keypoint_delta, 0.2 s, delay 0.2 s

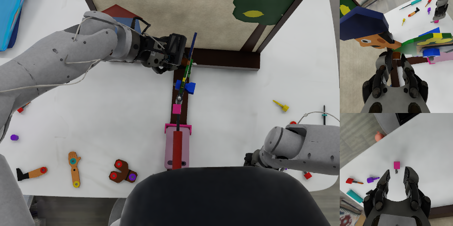R 270 1024 -8, -11 96 -24, -91 0 42, 38. L 32 810 281, 82 57 -3, -22 27 -94, 19. Camera 1072, 0 99 17, 100 0 0

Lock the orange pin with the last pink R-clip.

R500513498505501499497501503 L500500500504495518496505482
